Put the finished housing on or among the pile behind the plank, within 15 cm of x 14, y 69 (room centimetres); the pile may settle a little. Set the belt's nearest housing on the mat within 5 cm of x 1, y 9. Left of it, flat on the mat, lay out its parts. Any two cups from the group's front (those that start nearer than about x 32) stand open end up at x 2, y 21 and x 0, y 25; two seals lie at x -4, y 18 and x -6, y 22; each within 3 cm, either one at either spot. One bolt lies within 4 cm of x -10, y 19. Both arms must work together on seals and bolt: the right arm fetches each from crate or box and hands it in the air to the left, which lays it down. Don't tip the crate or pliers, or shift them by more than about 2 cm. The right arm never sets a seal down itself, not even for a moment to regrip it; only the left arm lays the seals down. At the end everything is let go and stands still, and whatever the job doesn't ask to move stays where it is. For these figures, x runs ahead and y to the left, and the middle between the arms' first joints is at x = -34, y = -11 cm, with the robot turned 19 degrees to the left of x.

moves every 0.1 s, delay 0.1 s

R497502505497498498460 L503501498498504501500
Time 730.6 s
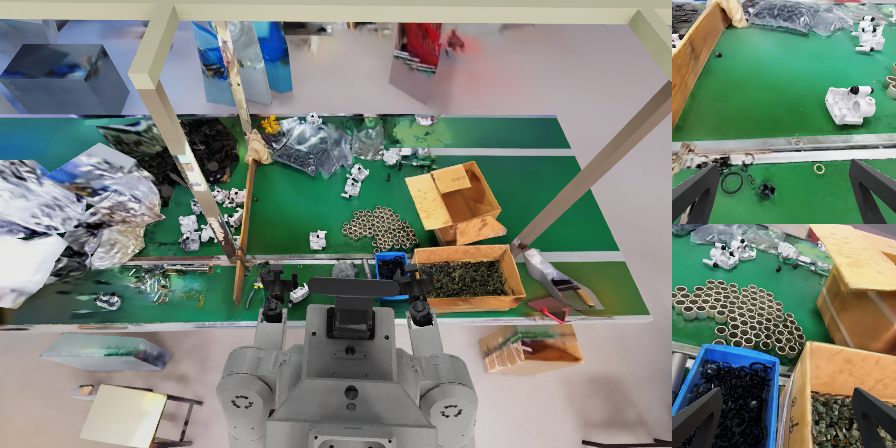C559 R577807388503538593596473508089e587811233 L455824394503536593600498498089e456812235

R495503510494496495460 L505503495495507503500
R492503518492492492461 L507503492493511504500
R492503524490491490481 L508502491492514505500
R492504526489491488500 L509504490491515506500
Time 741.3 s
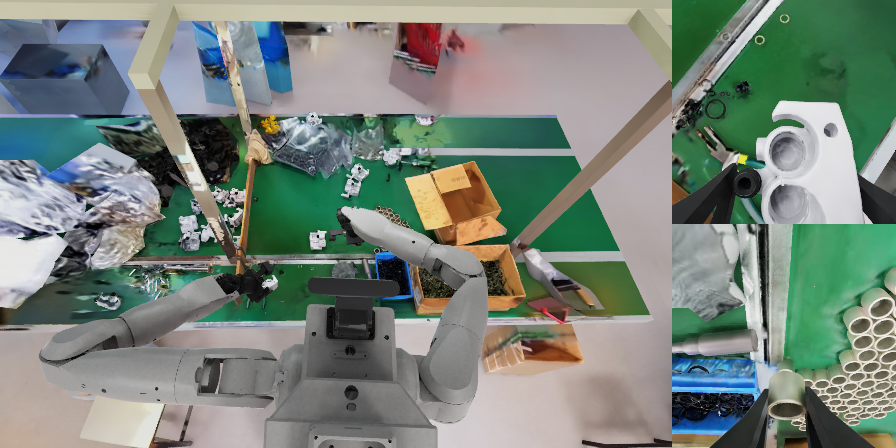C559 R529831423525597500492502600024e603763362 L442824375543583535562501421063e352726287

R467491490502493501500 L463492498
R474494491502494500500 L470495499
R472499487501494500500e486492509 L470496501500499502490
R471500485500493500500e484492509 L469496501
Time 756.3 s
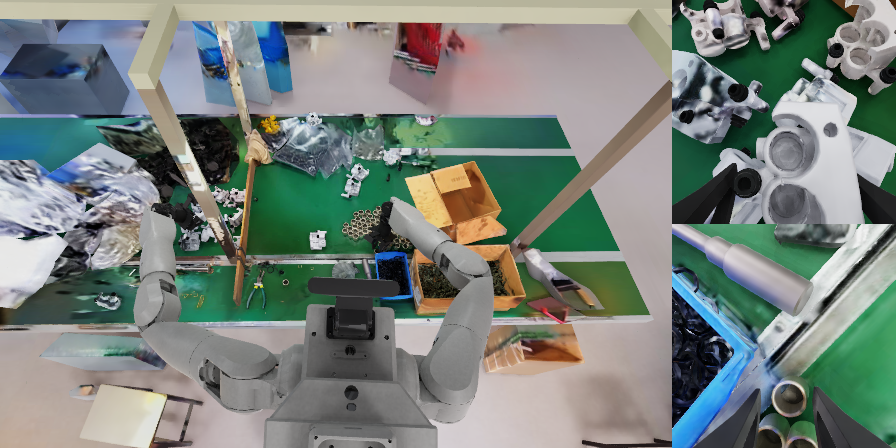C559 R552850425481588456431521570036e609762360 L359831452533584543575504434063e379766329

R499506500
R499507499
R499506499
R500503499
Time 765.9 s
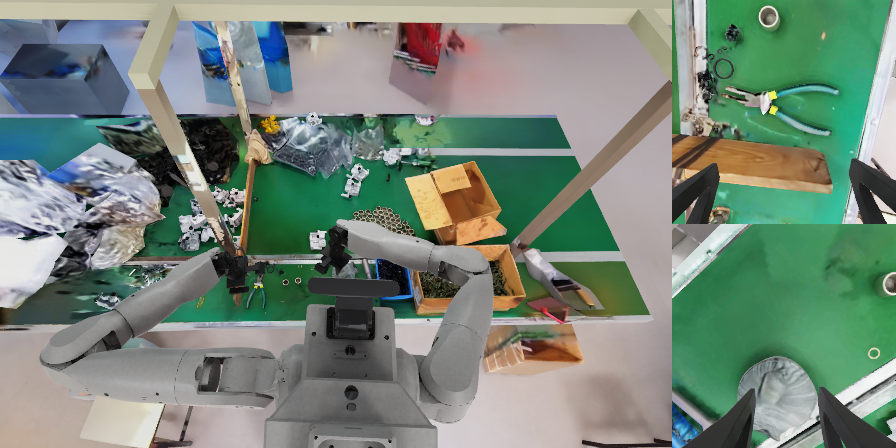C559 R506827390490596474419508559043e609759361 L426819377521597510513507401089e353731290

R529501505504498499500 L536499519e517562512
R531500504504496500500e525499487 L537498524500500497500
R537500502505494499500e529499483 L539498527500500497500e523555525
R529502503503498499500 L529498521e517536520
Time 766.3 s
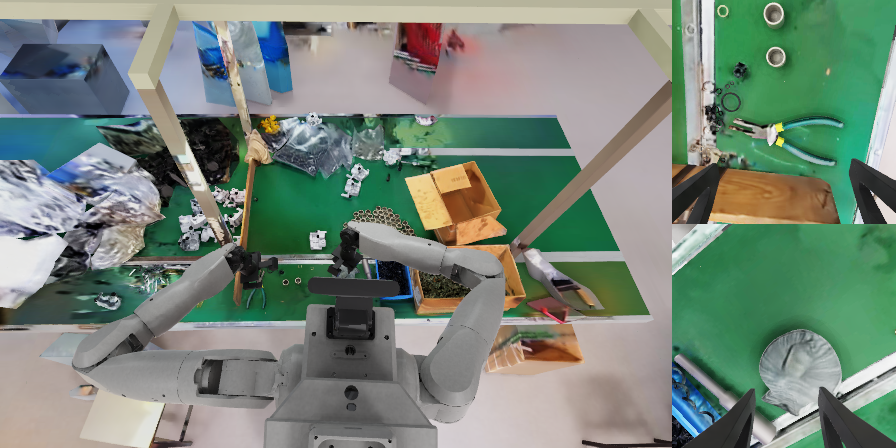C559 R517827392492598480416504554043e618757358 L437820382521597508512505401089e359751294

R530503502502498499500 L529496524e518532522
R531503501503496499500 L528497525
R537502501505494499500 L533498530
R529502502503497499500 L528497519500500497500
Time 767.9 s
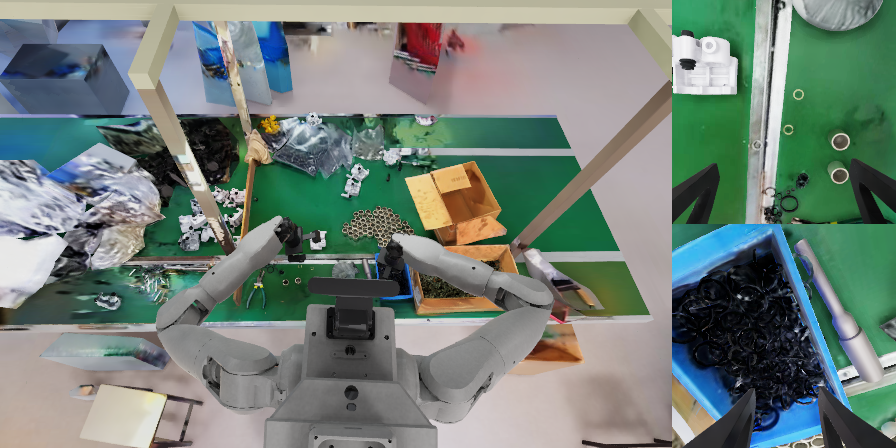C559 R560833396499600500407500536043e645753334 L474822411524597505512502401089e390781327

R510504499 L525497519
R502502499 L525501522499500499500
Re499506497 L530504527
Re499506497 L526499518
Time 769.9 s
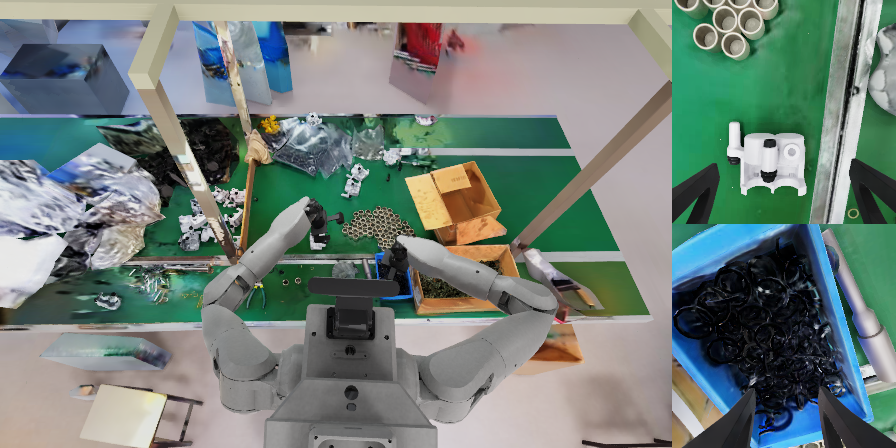C559 R564834396500600500407500536043e647754331 L496832435526596503512500401089e418787346

L503499500
L503499500
L503498500
L503499500
L502500500
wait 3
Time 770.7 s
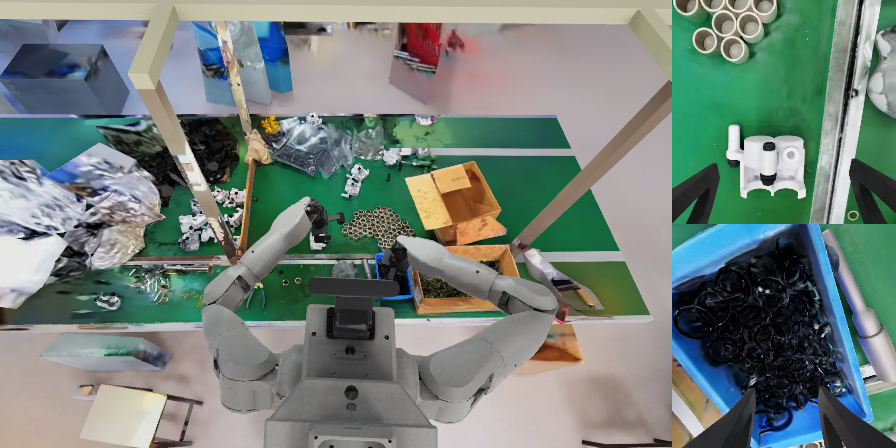C559 R564834396500600500407500536043e647754331 L497832435527596503512500401089e419787346

hold
R500501500501501500500 L499502501
R501502500502502499500 L498505502
R501502499501503499500 L497507503499501500500
R500502498501503499500 L496507503
R500502498 L496507502
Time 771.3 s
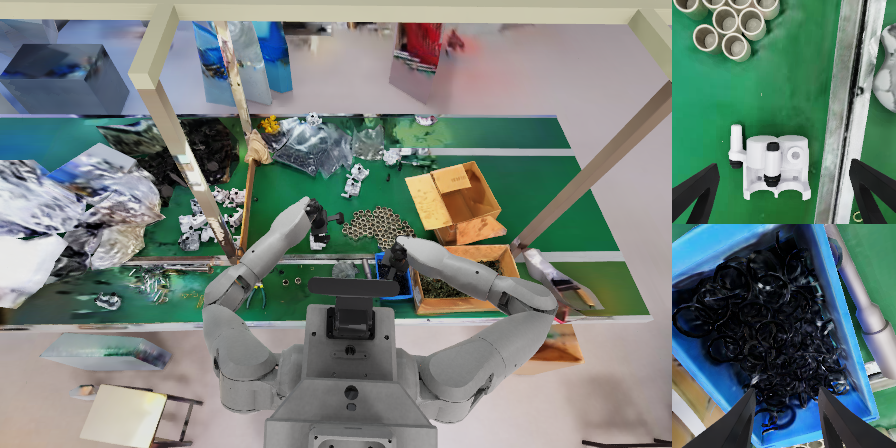C559 R565835396501600502407500538043e647754331 L496834436526596503511500401089e419787346

R501502498502502500500 L497506502500501501500
R501502498502503500500 L497506502
R501502498501503499500 L497507502
R501501499 L497505503
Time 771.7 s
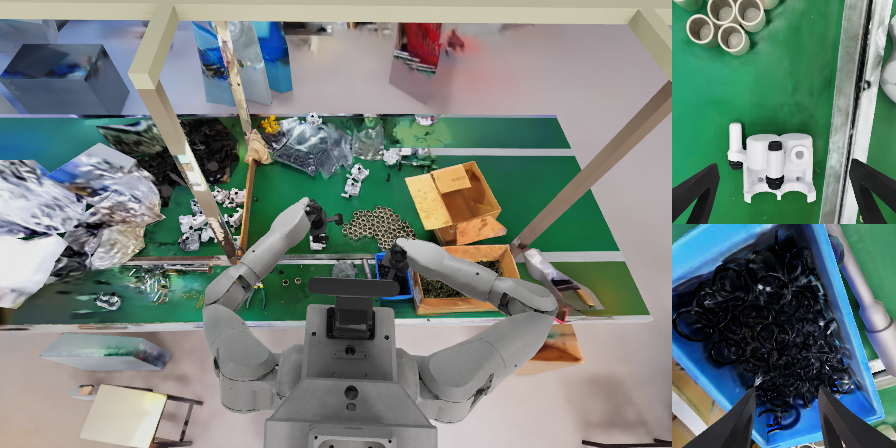C559 R565835396502600503409501541043e648755330 L495836437526597502509500400089e419788346

R501502499503504499500 L498505502
R504504499504507498500 L499506502
R504506496504508498500 L499507501
R505506496504508498500 L498506501
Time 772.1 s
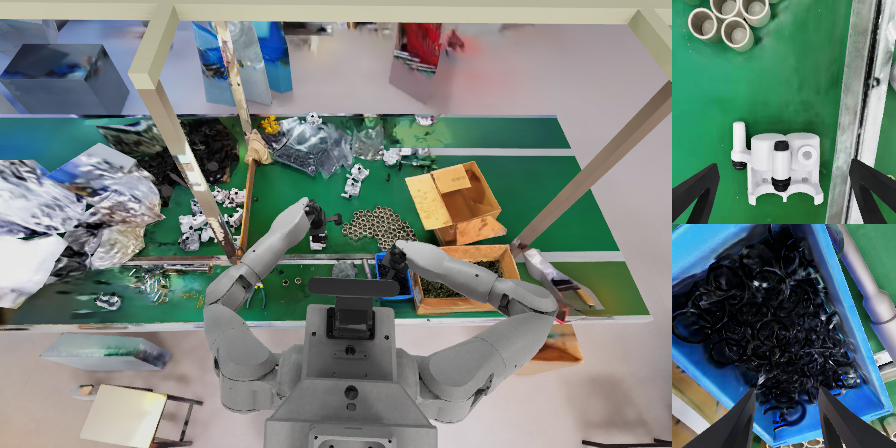C559 R566836396504600507411501546043e648755330 L494837438525597503509500400089e420788347

R506506496504508498500 L498506500
R505507496504508498500 L499507500
R505507496504508498500 L499507500
R504506496504507498500 L500506500
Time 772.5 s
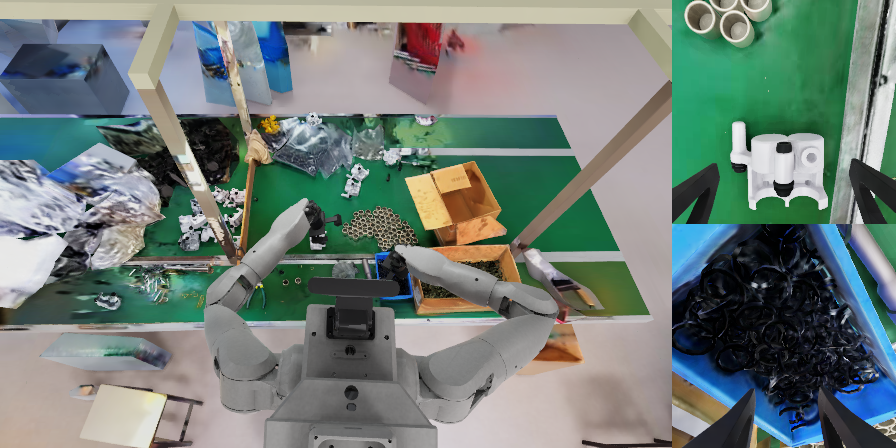C559 R568838396509599512418500557043e648756328 L494840438525597503509501400089e421788346

R504506496504507498500 L500507499e507506497
R504506497504507498500 L500508499e507507497
R503505497503506498500 L500509498
R502506497501504499500 L500510498
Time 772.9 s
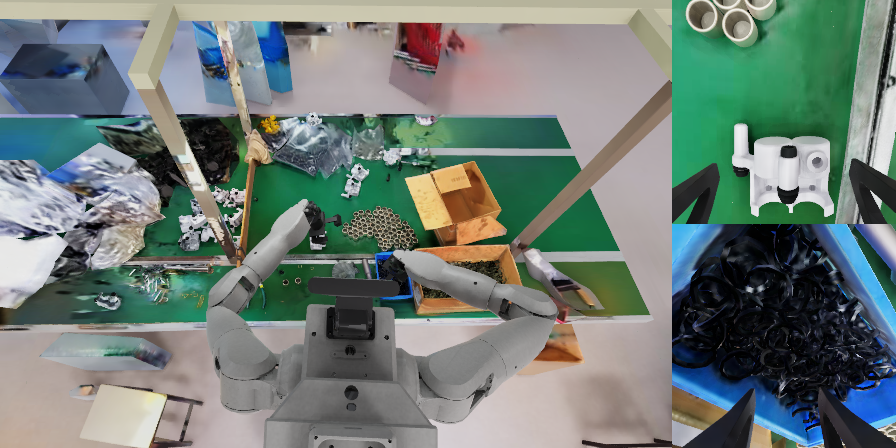C559 R570840395513598517424500565043e648758327 L494842439526597504510501400089e422790345

R500505497 L499509499
R500505498 L500508500
R501506499 L500508499
R501508500 L500508499
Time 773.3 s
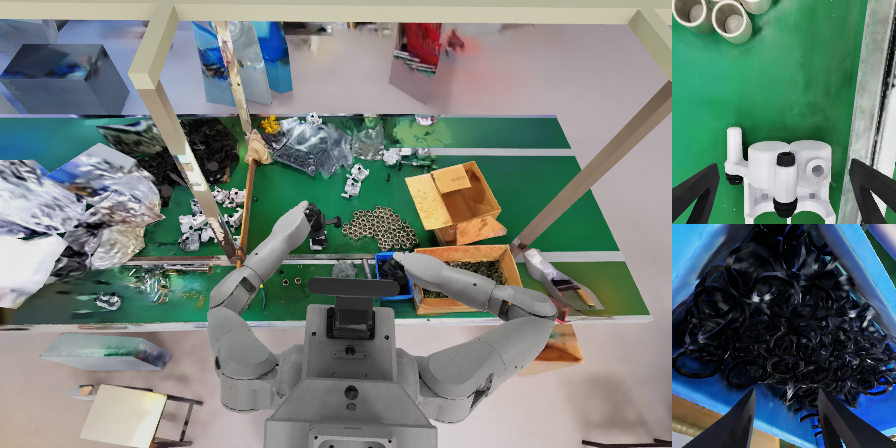C559 R571842394515598516425500566043e648758326 L494845439526597503509500400089e423791345

R501508500 L500508499
R499508499 L500509499
R498507499e497508497 L500509499
R498507500e497508497 L500508499
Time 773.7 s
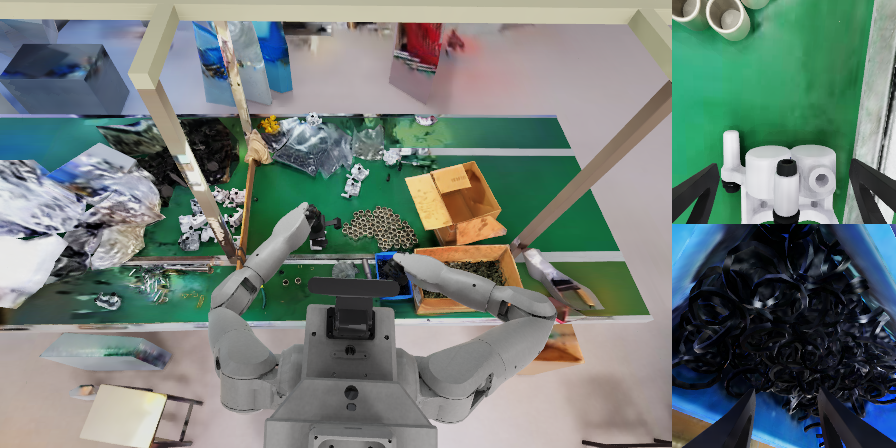C559 R571845394515597516425500566043e648759326 L494847439526597503509501400089e424792344

R498509498 L500505499
R499510497 L500503499e505504498
R498506500 Le505504498
R498507500 L500502499
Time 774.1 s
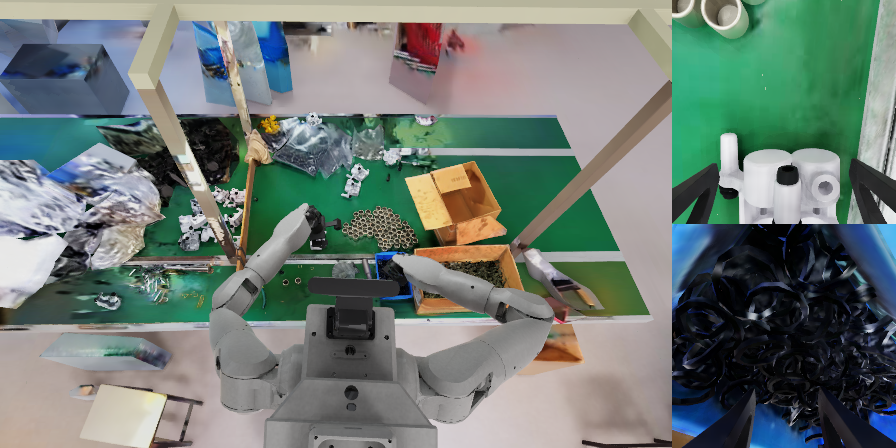C559 R571847394515597516426500567043e647761325 L494849439526597503510501400089e425792344

R498508500 L500501498
R498507499
R499504499
R498503499
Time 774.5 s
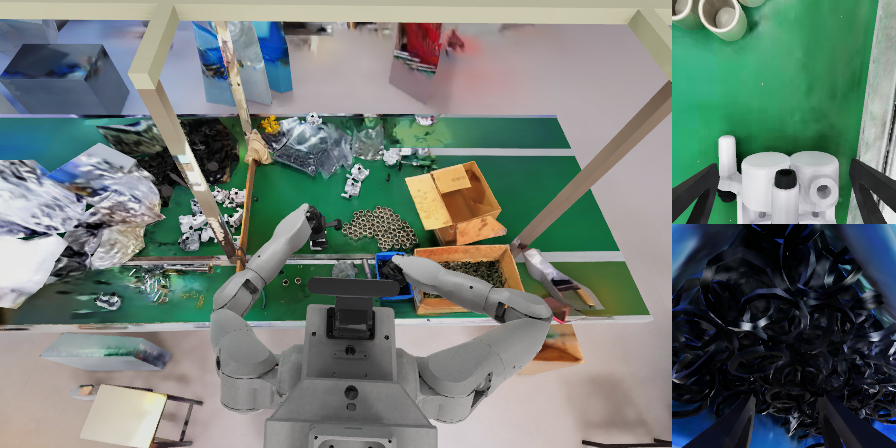C559 R571849394515597517426500567043e647762325 L494849439526597503509501400089e425793343

R498503499
R498502499
R498502499
R498502499
R499502499
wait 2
R499501499501501500477 L500500500500501500460
R499501499501501500477 L500500500500501500460
R499501499500500500486 L500500500500500500460
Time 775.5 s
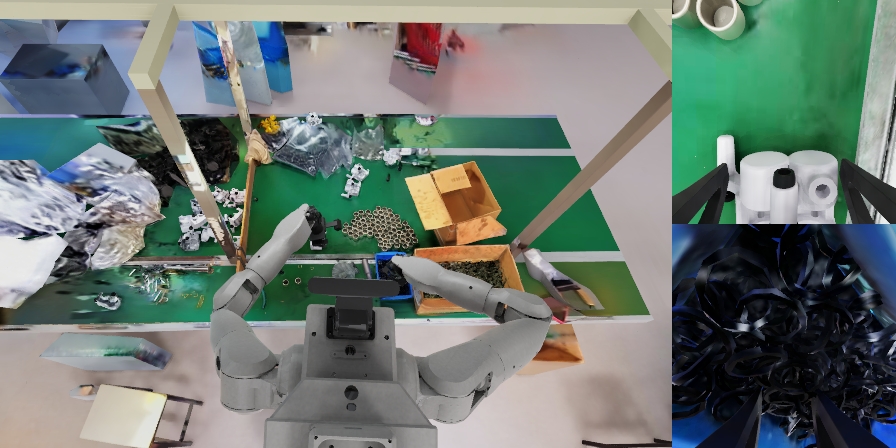C559 R571849395515597518426499567031e647762325 L494849438526597502509500400071e425793343

R500501498499500500494 L499500501500500501460
R500501498499500500494 L500500501500500501460
R500501498499500500494 L500500501500500500460
R500500498499500500504
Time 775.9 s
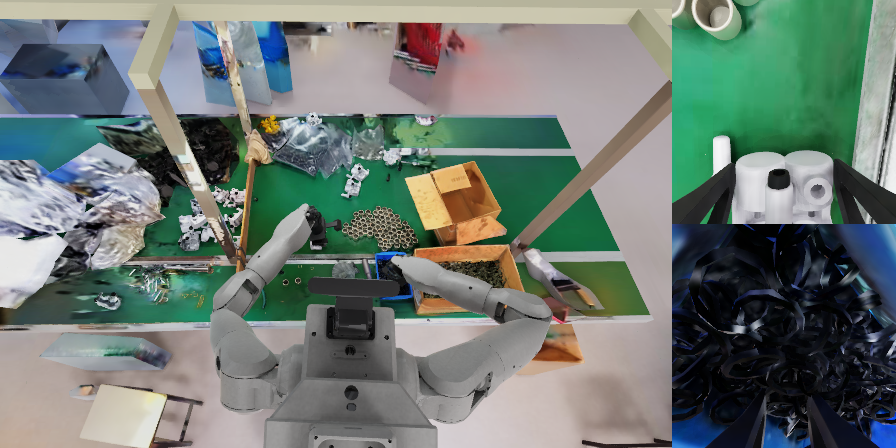C559 R571849395515597518426499567027e647762325 L494849438526597502509500400066e425793343

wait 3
R497485499499500500490 L500486500
R493470499499500500504 L499471500
R490459499499501503500 L500459492501503500490
R490454504499503507500 L501449488502507499490
R496459506497506510500 L502460478502512499490
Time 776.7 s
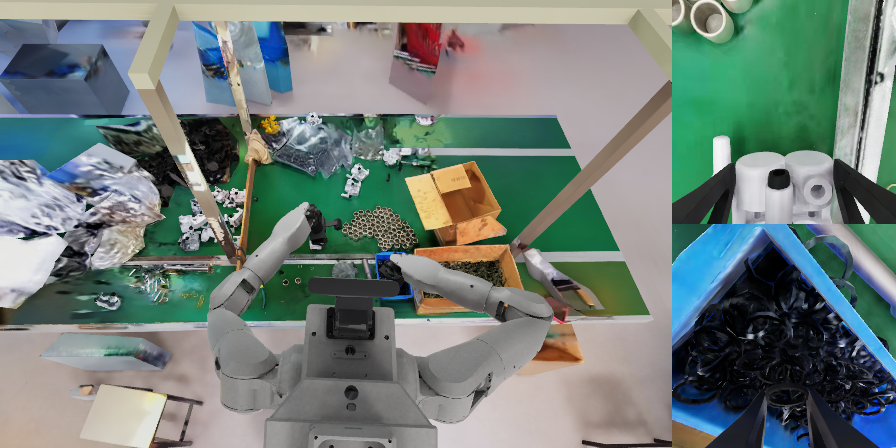C559 R566841391511599513426499567027e647761326 L494841435525597500506499400066e422791344

R499468503495507512500 L501476469501516500490
R501481501497505509500 L500489474500513500490
R501485499497504508500 L501495470499512500490
R498485495495505510490 L503496467500513499490e476491492
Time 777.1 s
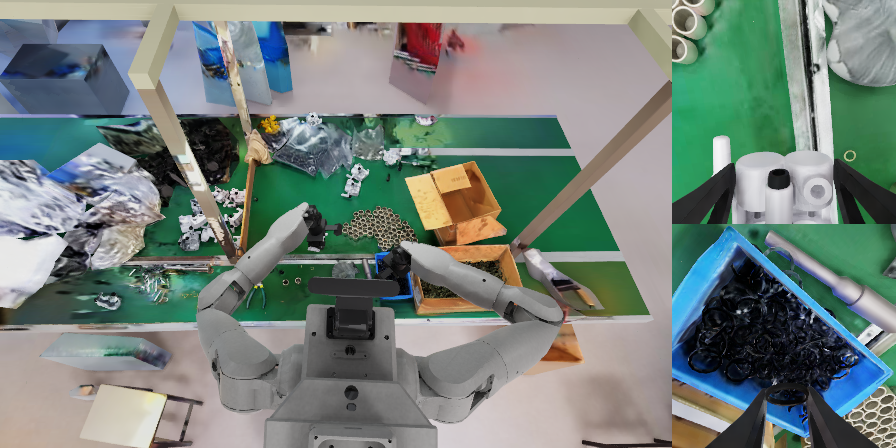C559 R564830392497600507433492574027e651757324 L493833425524597497489500401066e413788342

R498483498496505510504 L503494466500513499490e475489493
R501482501496505510500 L500493467500513499490
R499482499495505511500 L499490471502514499490
R499484499496505509500 L501493471501513499490
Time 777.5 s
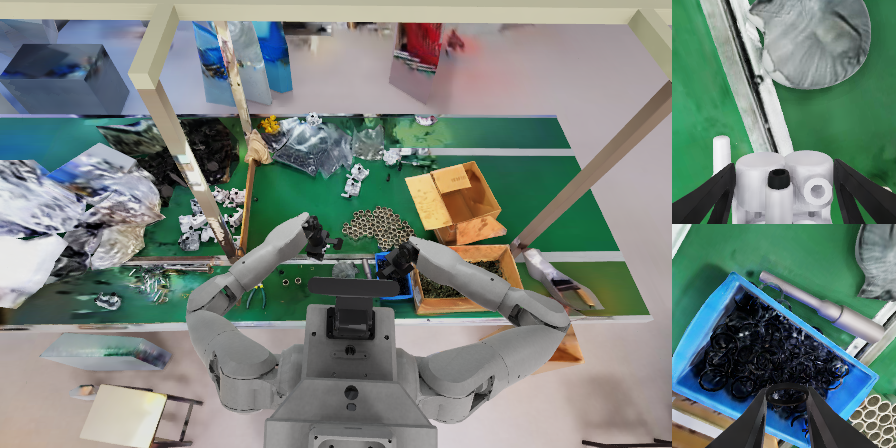C559 R561826390483599501438489578027e653755321 L494834413524597492474498403066e407786339

R501485500496505509500e506500489 L502496467500513500490e481489495
R499482499495506511500e507500487 L503498462500515500490e479486495
R499486498496505510490 L501495466499513500490
R501489497495505509490 L500489473501512499490
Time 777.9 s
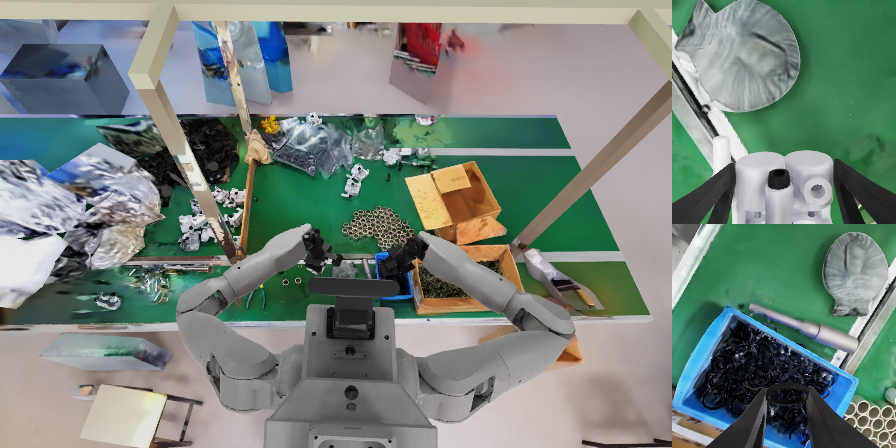C559 R558819389466594496446484583027e655755317 L495835400522597488456499410066e400784336

R498485497495505511504 L501490471501514499490
R499485499496505509500 L503493469500514499490
R500485500496505509500 L503497465499513500490e486488498
R497485498495505510500 L503498463500514500490e485487498
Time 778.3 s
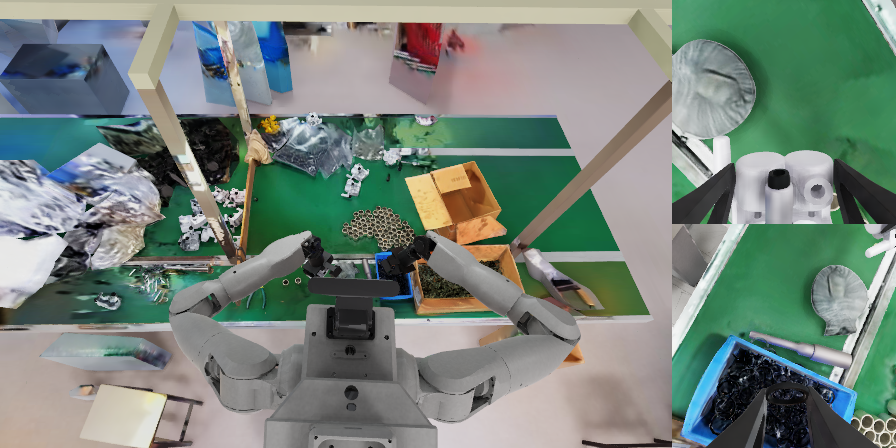C559 R555814386450586491455484588027e657755314 L495833388520597485440500420066e395781334

R498487498496505509500 L501495467500513500490
R497486498495506511500 L504498475501515499490
R494483496494507514500 L506507474501518499490
R493482494493507515500 L509518479500518499490
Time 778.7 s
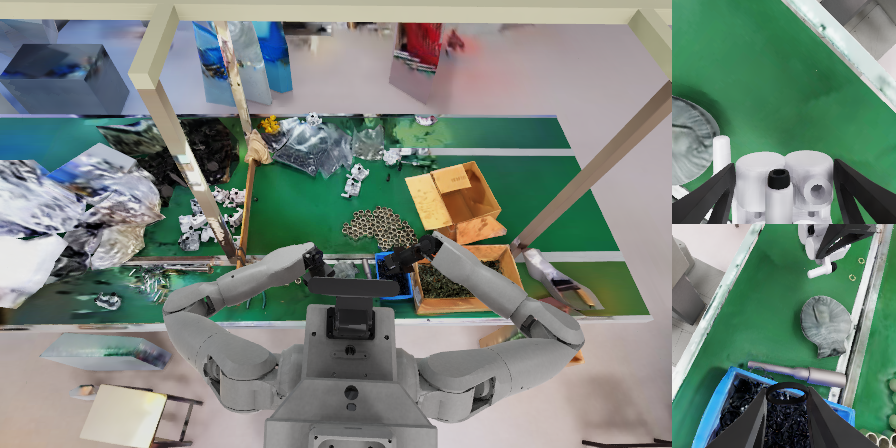C559 R552810385438577489464484592027e658754311 L495834377517597482427500431066e392779333

R493484493493507515500 L511524486499516499490e507501508
R491484493493507515500 L511521496500510499490e508500510
R490485492492507515500 L507515502501506500490
R489485491492507516500 L504510506
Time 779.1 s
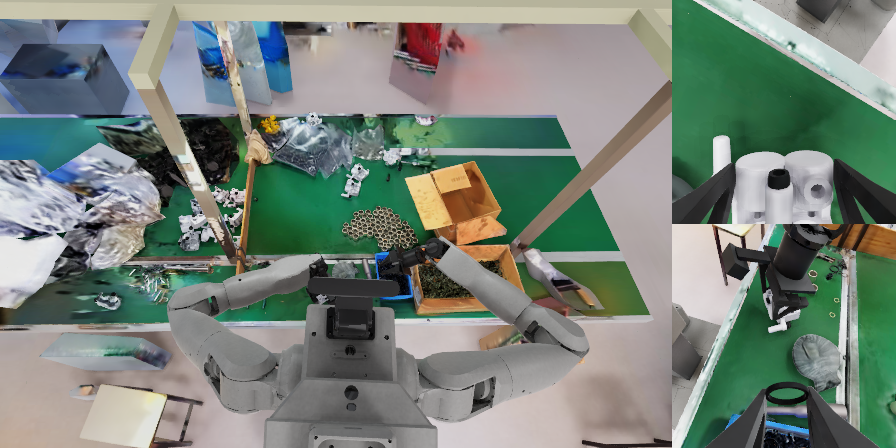C559 R546802382418557490479488597027e660755306 L497846369512597477414498449066e394780334

R489486491494507515500 L504511502
R494492494497504508500 L503508498
R495493494497502506500 L503502497
R494490496497503508500 L504499497
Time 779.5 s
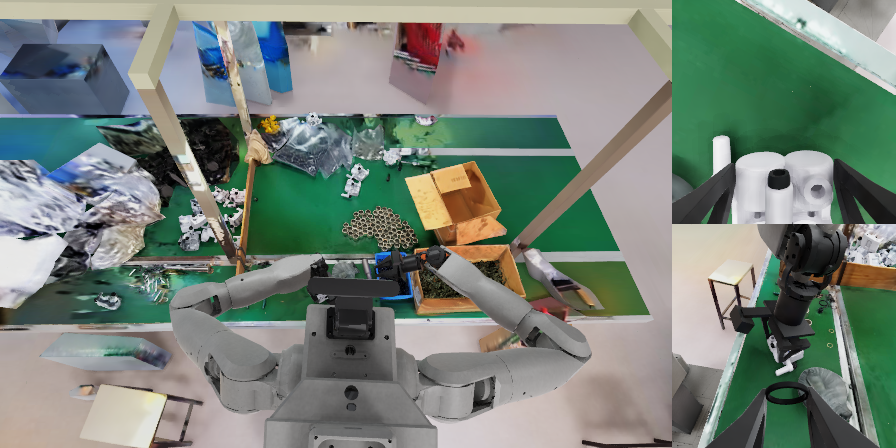C559 R541799379409540492489494599027e660756302 L497849372512597479414499449066e395781334

R493488497497503508500 L505498496
R496493495498502506500 L505499496
R498495498500501503500e500504494 L504499497e499496504
R498495498499501503500e500504495 L503500498e499495504
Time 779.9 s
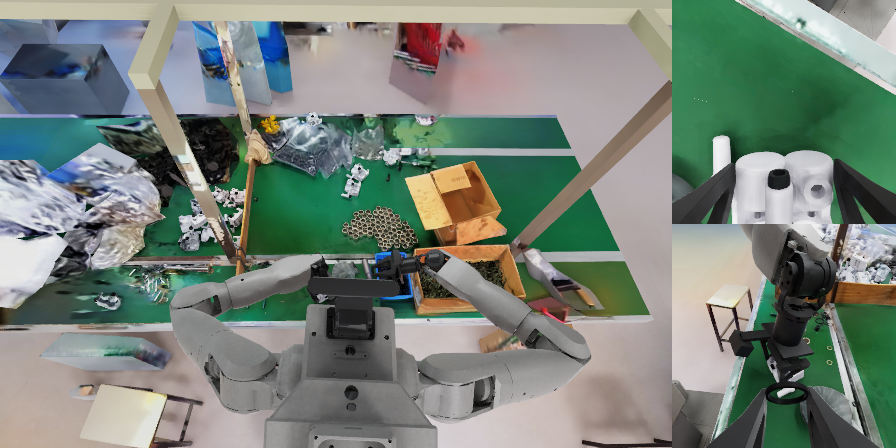C559 R538796378405530495494497600027e660757300 L497849372511597479414499450066e395780334

R497494498498502504500 L503500498
R495494496498502505500 L501500498
R495493496499502505500
R497495497
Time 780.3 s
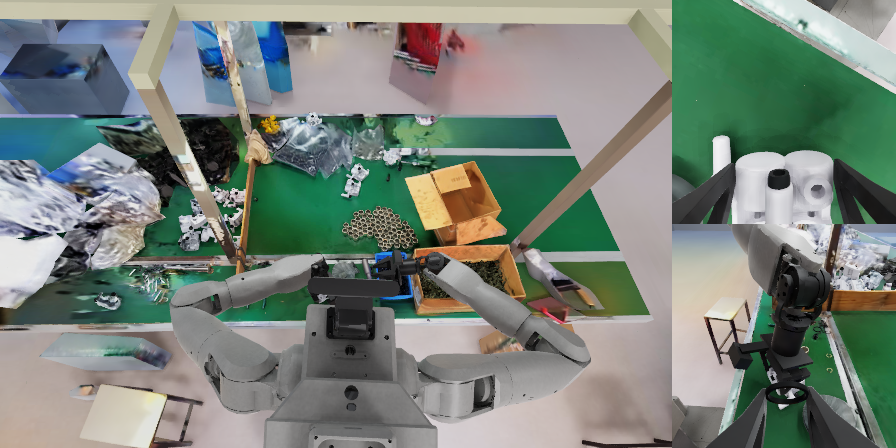C559 R537794377403525497497500600027e660758299 L497849372511597479413500450066e395780335

R500497499
R501497501
R501496502
R501496502
R501496501
R501497501
R501498501
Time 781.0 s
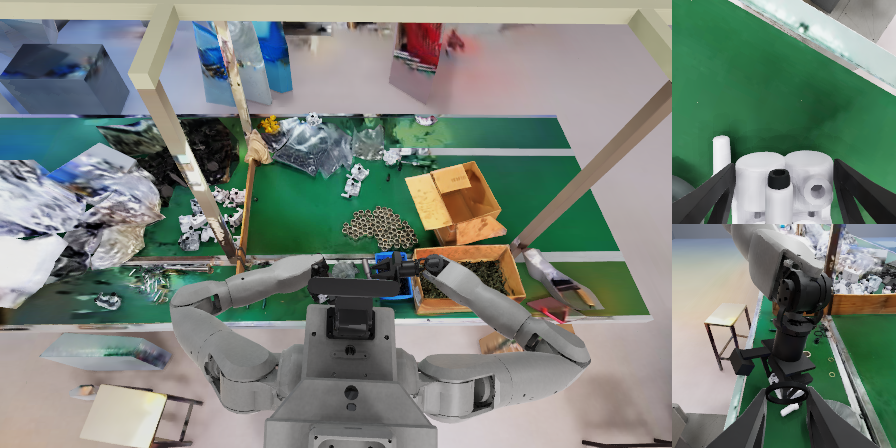C559 R536794376403522498498501600027e660758298 L498849371512597479413500450066e395780335

hold
hold
hold
L500500500500500500515
L500500500500500500515
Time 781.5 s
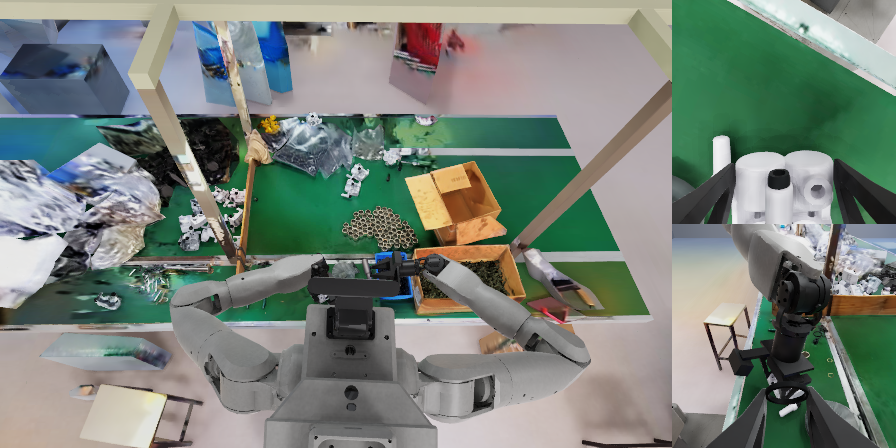C559 R536794376403522498498501600027e660758298 L498849371512597479413500450066e395780336

L500500500500500500514
L498499503
L498499504
L499499503
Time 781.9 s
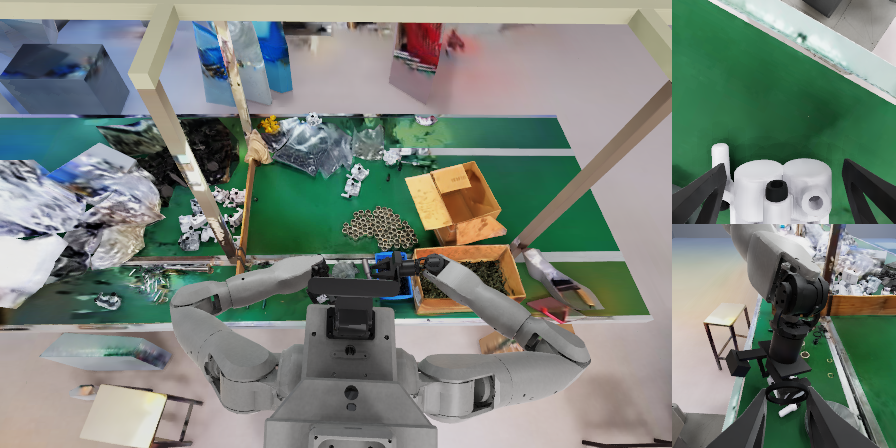C559 R536794377403522498498501600027e660758298 L498849370513597478413500451079e395780335

L499499503
L499485502
L500471501
L502460502501500497500
L505456506503500494500
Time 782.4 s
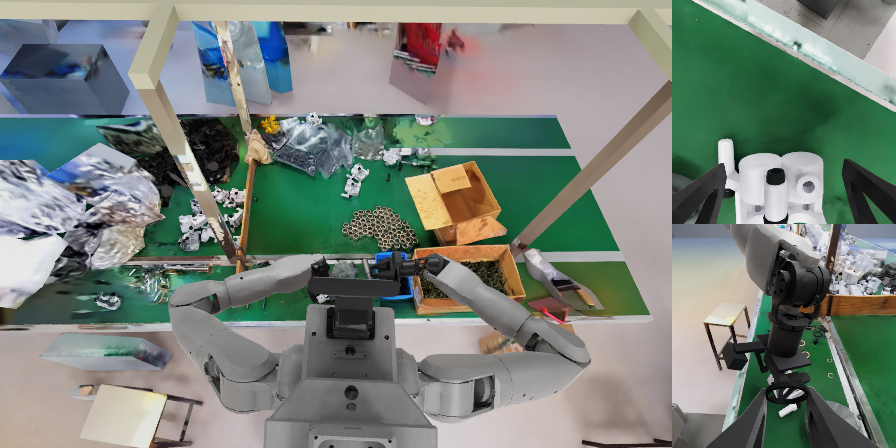C559 R536794376403522498498501600027e660758298 L499843369513597478413501451079e394778336

L505466505506501489500
L507476502507502485500
L507482499507502483500
L507485498506502484500
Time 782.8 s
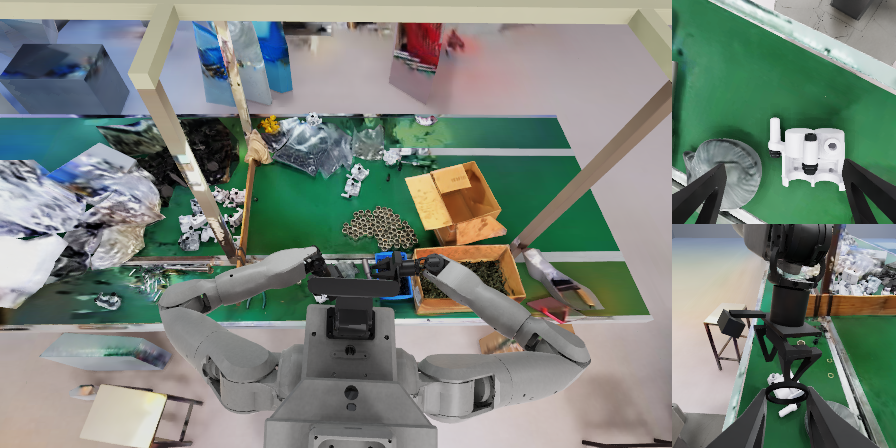C559 R536794376403522498498501600027e660758298 L503829373530594487414521453079e389774334

L509485498506503484500
L509484500507503483500
L509484500507502483500
L508485499506502484500
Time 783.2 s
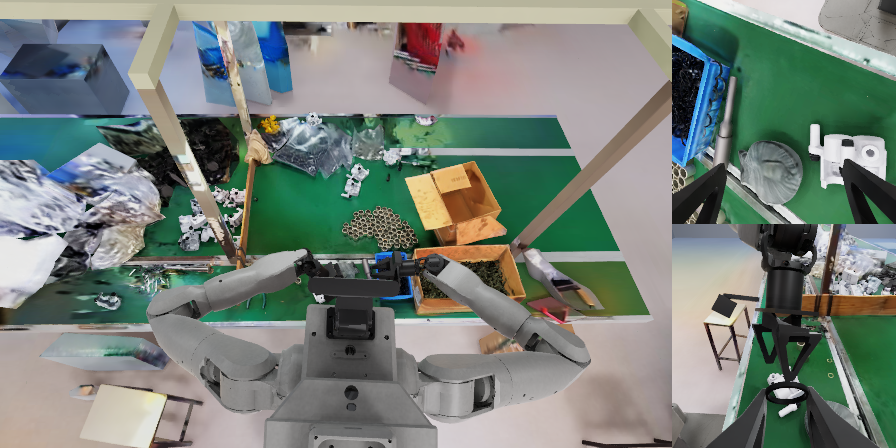C559 R536794376403522498498501600027e660758298 L508822373553585494421546459079e383772328

L508486500507503484500
L509485501508503484500
L508485501507502484500
L509486500507502484500
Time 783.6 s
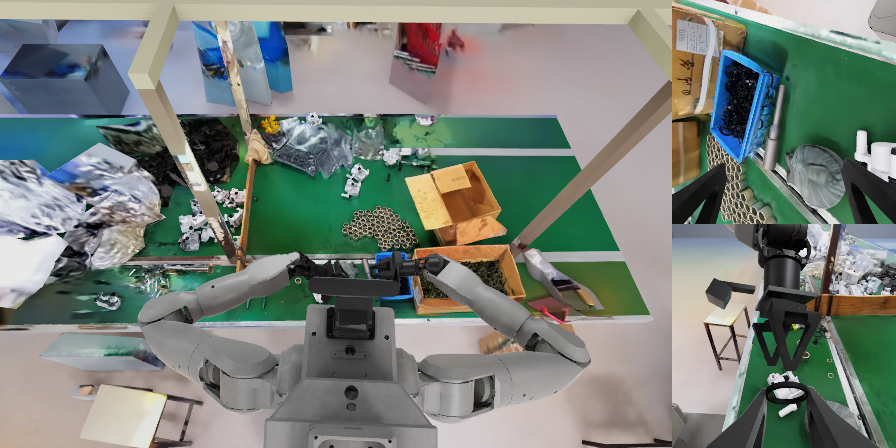C559 R536793376403522498498501600027e660758298 L513814374572570499434568468079e379771322

L509486500507502484500
L509486500507503484500
L510486501507503484500
L510485502507502484500
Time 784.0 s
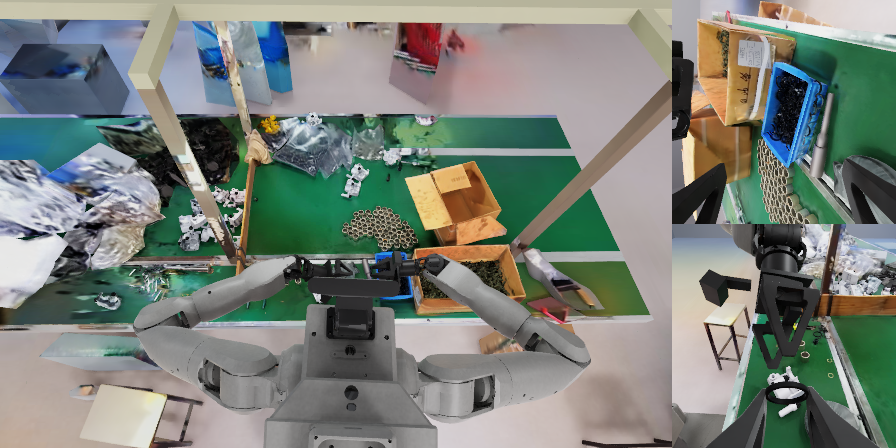C559 R536793376403522498498501600027e660758298 L518807375587549502452585478079e377772318

L509487502507502484500
L510487501507503483500
L512487501507503483500
L513486502507502483500
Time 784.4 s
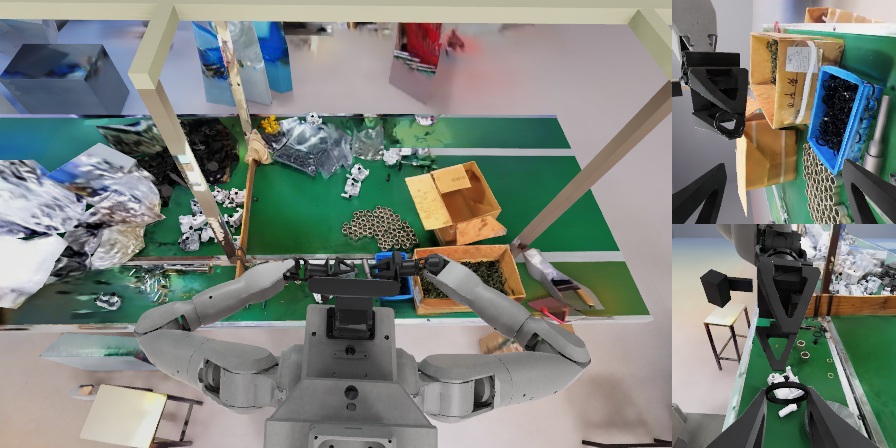C559 R536793376403522498498501600027e660758298 L521800376596526504474596489079e378775315

L514488501506502484500
L514490501506503484500e518524495
L517493501504502489500e519523498
L520495500502501493500
